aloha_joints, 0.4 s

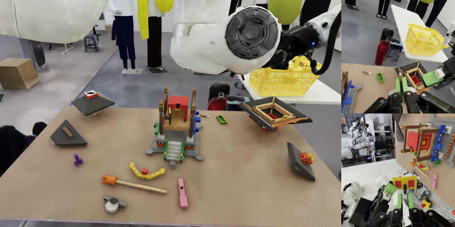R joints 9 -6 -18 -111 56 82 -20, 481 -249 375, -16 87 -47, 9 -47 -88, 12. L joints -28 7 -33 -102 77 138 -119, 468 -183 374, 86 -28 -43, -6 -88 46, 6. Camera -101 18 577, 82 1 -57, 3 -100 2
[-0.492, 0.124, -0.576, -1.779, 1.336, 2.416, -2.077, 0.06, 0.151, -0.100, -0.307, -1.929, 0.986, 1.434, -0.355, 0.14]

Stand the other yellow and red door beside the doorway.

[-0.485, 0.105, -0.575, -1.802, 1.328, 2.428, -2.062, 0.00, 0.149, -0.095, -0.309, -1.921, 0.981, 1.424, -0.355, 0.14]
